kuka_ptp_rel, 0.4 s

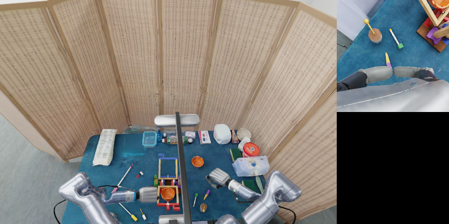R joints 45 -41 -21 -115 -96 63 1, 293 -251 195, -18 36 -91, 79 60 8, 1, tips -8 104 107, -23 118 131, -28 81 85, -45 83 78, -63 85 73. L joints -60 -57 17 -110 117 57 42, 259 113 150, 24 -6 -97, -9 -100 4, 20, tips -5 94 117, 14 117 145, 16 84 79, 34 90 74, 51 88 66. Camera -97 30 1247, 69 -3 -72, -4 -100 0

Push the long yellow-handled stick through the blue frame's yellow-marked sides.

R: PTP_REL {A1 0.37, A2 0.28, A3 -0.99, A4 7.41, A5 2.85, A6 -2.17, A7 10.45}
R: GRIP(0.4)
L: PTP_REL {A1 12.38, A2 0.16, A3 -2.16, A4 -12.26, A5 -12.27, A6 -3.98, A7 23.55}
L: GRIP(29.5)
L: SET_thumb({thumb_x 0.3, thumb_y -0.5, thumb_z 1.1})
L: SET_index({index_x 0.0, index_y 1.0, index_z 0.3})
